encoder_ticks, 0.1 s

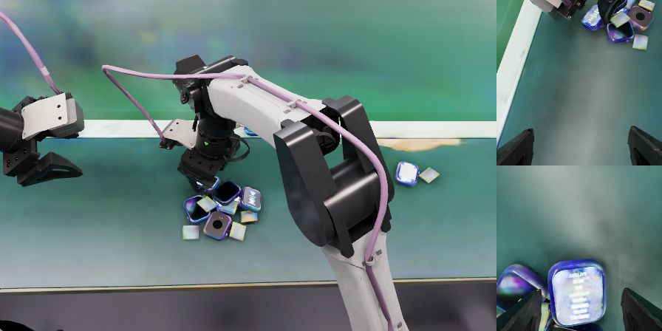R joints 31 134 105 -62 -10 -29, 364 24 30, -10 13 -99, 86 -49 -15, 56. L joints 17 104 81 -69 37 94, 342 231 150, 15 -59 -79, -97 -24 -1, 67. Camera -7 2 715, 50 -7 -86, -4 -100 6
2405,3571,3248,1338,1938,1720,56,2244,3236,2970,1264,2474,3122,67

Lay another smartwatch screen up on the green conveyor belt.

2412,3584,3238,1359,1941,1718,57,2244,3236,2970,1264,2474,3122,68
